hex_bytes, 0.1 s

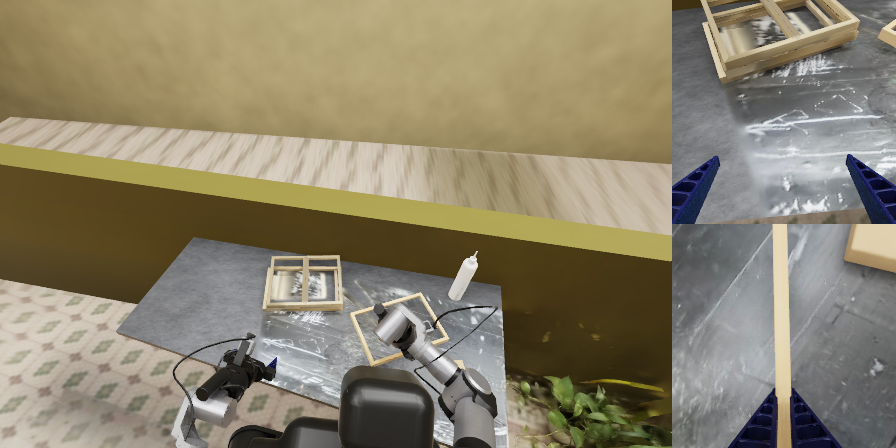R 308 1189 539, 43 89 15, 33 0 -94, 11. L -212 1091 479, 29 56 77, 93 1 -36, 103. Camera 1245, 2 71 70, 100 -3 0

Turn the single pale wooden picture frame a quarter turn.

7C98017E87C4806893FFF800800800800800800000
